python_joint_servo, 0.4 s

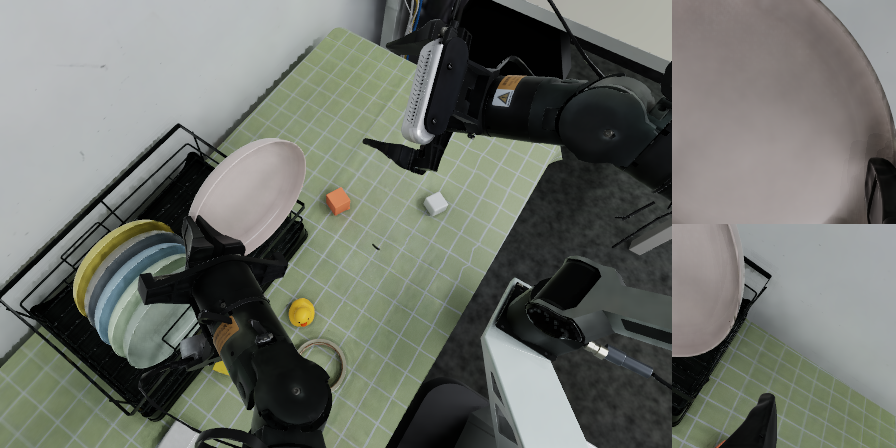R joints -12 52 -44 25 26 -64, 308 -325 389, 87 0 -49, 27 -82 50, 99. L joints -55 107 -78 -79 -31 -83, 399 -88 348, 88 -40 -26, 47 71 52, 3. Camera 179 -13 773, 21 -35 -91, -84 -55 2
right.servo_j([-0.215, 0.911, -0.774, 0.435, 0.462, -1.110])
right.gripper.move(0.099)
left.servo_j([-0.968, 1.862, -1.356, -1.371, -0.547, -1.448])
left.gripper.move(0.003)

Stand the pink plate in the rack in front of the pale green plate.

right.servo_j([-0.409, 0.896, -0.776, 0.901, 0.527, -1.618])
right.gripper.move(0.100)
left.servo_j([-1.008, 1.884, -1.305, -1.387, -0.750, -1.156])
left.gripper.move(0.000)
